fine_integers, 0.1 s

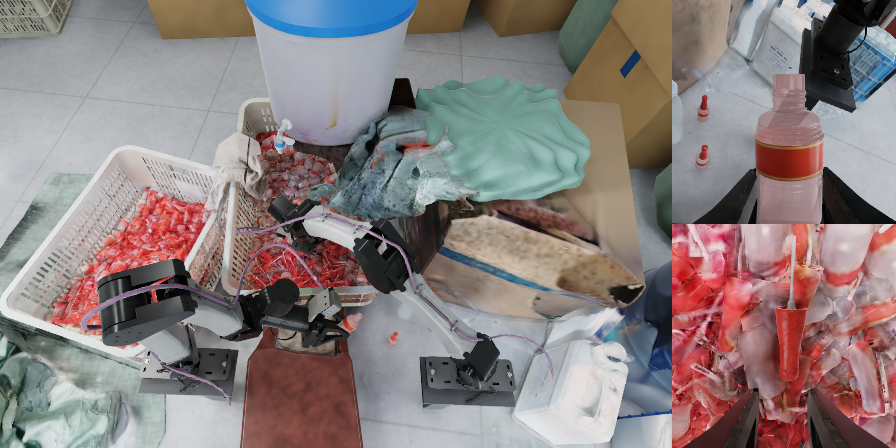R 379 64 299, 33 -9 -94, 90 -29 34, 25. L 78 -28 444, -6 -92 -38, -91 -11 39, 30. Camera -164 -1 1324, 50 0 -86, 3 -100 2
37899,6450,29879,23074,16809,3069,2489,7809,-2810,44391,16817,-11414,6887,2950

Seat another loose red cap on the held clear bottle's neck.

37996,6543,29791,23117,16811,3116,2418,7812,-2818,44410,16794,-11408,6910,0
